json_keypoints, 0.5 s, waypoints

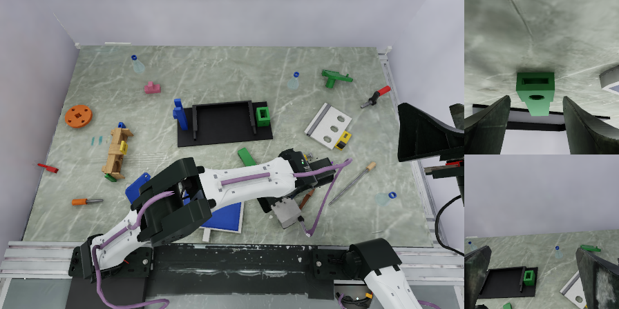R 193 -272 430, 97 12 21, 17 -96 -22, 90. L 231 -78 24, 23 13 -96, -50 86 0, 55. Camera 1 -1 720, 39 1 -92, 1 -100 0
{"right": {"points": [76.2, -286.5, 404.3, 183.5, -219.4, 441.9, 201.7, -325.1, 417.6]}, "left": {"points": [202.8, -94.5, 140.0, 211.8, -45.8, 24.4, 249.7, -110.9, 24.4]}}

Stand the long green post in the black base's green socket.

{"right": {"points": [76.2, -286.5, 404.3, 183.4, -219.4, 442.0, 201.7, -325.1, 417.7]}, "left": {"points": [202.1, -91.7, 132.6, 211.3, -43.7, 16.8, 248.7, -107.9, 17.0]}}
